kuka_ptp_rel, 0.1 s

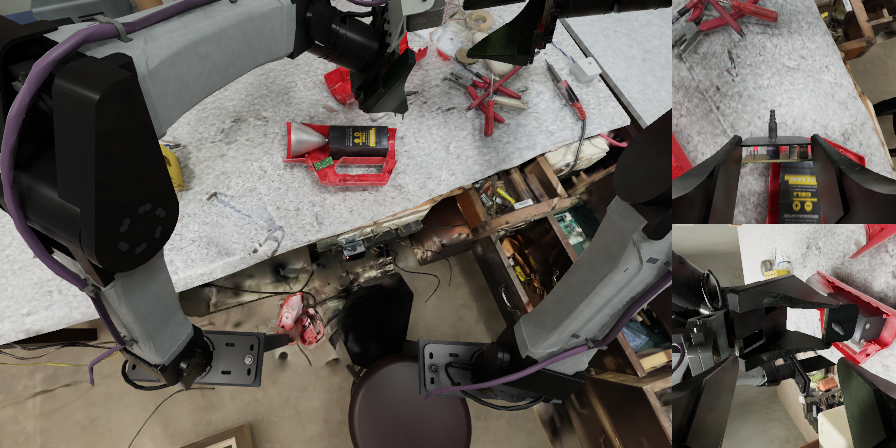R joints -12 126 120 -74 -68 3, 438 -164 224, 27 89 -36, 5 -39 -92, 77. L joints -25 117 94 -27 49 42, 408 -79 137, 7 -86 -50, -100 -8 0, 54. Camera 52 0 543, 31 3 -95, 4 -100 -2

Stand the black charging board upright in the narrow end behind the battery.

R: PTP_REL {A1 -2.27, A2 -0.01, A3 0.88, A4 -0.38, A5 0.15, A6 0.06}
R: GRIP(85.2)
L: PTP_REL {A1 -0.85, A2 1.59, A3 -0.22, A4 -0.19, A5 -0.21, A6 0.31}
L: GRIP(14.2)
